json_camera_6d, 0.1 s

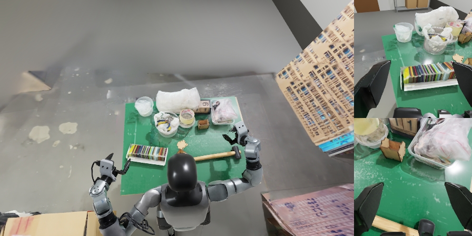R 291 79 1013, -37 -27 89, 90 -34 27, 82. L -257 182 853, 31 -64 70, 95 25 -18, 82. Camera 1052, 0 -51 -86
{"right": {"position": [0.291, 0.079, 1.013], "rotation": [-0.227, -0.902, -0.368, 0.900, -0.338, 0.275], "gripper": 0.082}, "left": {"position": [-0.257, 0.182, 0.853], "rotation": [0.061, -0.723, -0.688, 0.950, 0.253, -0.183], "gripper": 0.082}}

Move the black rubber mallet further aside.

{"right": {"position": [0.288, 0.081, 1.014], "rotation": [-0.240, -0.897, -0.372, 0.889, -0.356, 0.286], "gripper": 0.082}, "left": {"position": [-0.257, 0.182, 0.853], "rotation": [0.061, -0.723, -0.688, 0.950, 0.253, -0.183], "gripper": 0.082}}
